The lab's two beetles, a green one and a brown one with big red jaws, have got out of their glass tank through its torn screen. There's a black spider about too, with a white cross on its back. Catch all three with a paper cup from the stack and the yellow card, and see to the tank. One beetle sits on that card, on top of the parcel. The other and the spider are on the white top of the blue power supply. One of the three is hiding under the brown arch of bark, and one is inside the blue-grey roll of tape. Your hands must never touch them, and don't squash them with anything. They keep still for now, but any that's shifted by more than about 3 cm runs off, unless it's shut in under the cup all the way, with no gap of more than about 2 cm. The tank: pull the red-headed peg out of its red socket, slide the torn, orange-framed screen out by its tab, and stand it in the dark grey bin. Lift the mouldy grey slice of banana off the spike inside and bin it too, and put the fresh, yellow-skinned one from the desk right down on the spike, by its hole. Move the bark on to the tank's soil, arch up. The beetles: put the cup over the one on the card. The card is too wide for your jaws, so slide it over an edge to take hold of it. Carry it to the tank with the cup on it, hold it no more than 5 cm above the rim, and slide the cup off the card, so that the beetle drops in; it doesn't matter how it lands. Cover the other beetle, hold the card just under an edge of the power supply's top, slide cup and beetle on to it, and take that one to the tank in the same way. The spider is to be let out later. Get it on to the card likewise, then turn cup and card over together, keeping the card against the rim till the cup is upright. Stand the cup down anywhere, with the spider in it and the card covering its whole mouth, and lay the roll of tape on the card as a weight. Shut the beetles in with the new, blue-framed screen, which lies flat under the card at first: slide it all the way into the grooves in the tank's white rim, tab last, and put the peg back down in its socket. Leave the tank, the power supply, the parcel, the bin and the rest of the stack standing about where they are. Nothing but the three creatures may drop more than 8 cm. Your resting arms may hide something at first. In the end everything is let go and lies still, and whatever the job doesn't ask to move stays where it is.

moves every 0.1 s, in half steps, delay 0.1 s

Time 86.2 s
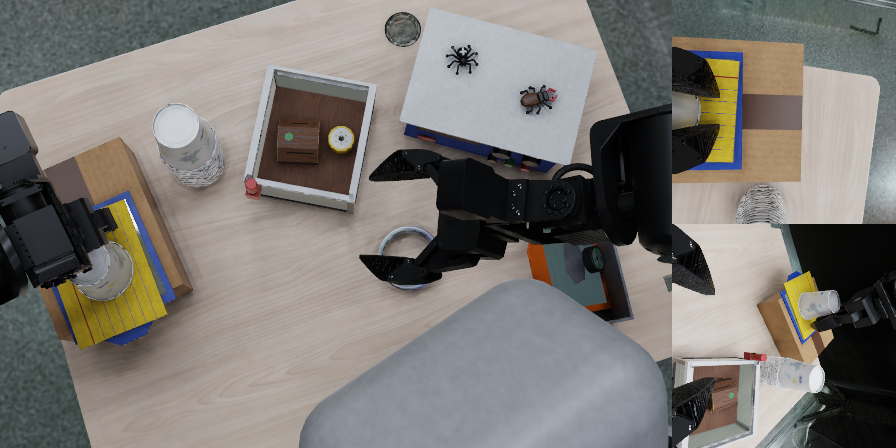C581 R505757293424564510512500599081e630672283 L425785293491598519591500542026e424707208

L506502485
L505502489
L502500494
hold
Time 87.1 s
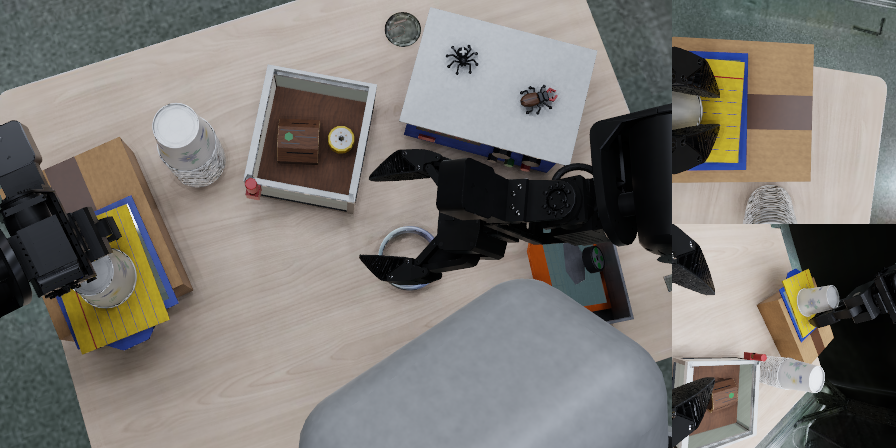C581 R505757293424564510512500599081e630672283 L426784290492598518591500542026e424707206

L482494536
L486500538
L486500538
L491506525
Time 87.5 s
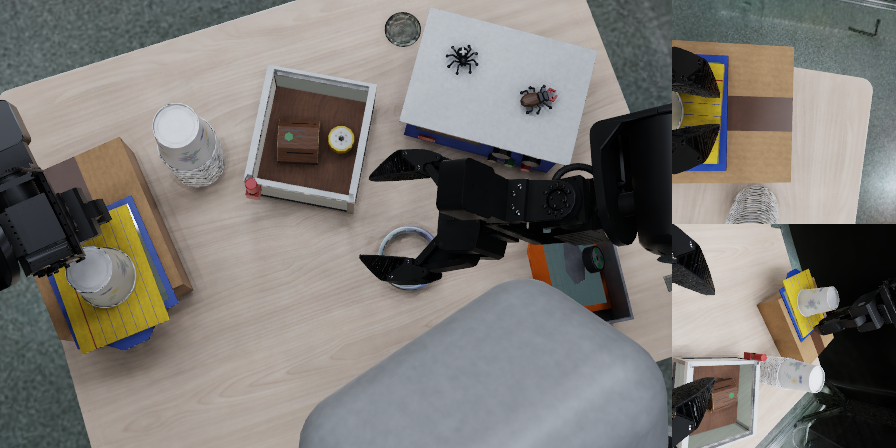C581 R505757293424564510512500599081e630672283 L423784296491598518591500542026e423706211

L497512512
L503510503
L503502503
L507498489
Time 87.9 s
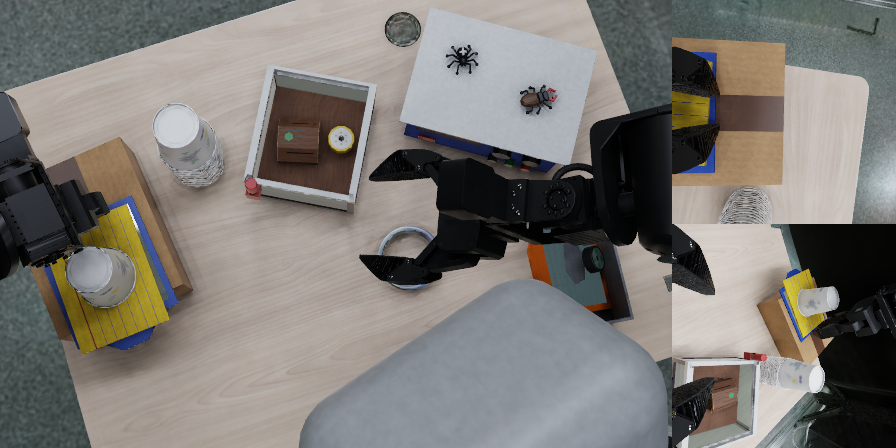C581 R505757293424564510512500599081e630672283 L422786298491598518591500542026e423706213

L515498477
L509500482
L509502482
L510500478
